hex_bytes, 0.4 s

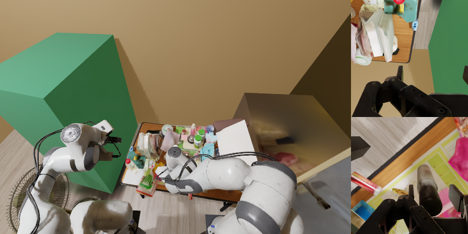R 8 1013 366, 0 100 1, -68 -1 73, 54. L -352 741 466, 1 88 47, -100 0 2, 88. Camera 1123, 1 75 66, 100 -2 0

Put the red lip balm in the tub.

7F280A59180080080062C92C60580F7F68027F280A
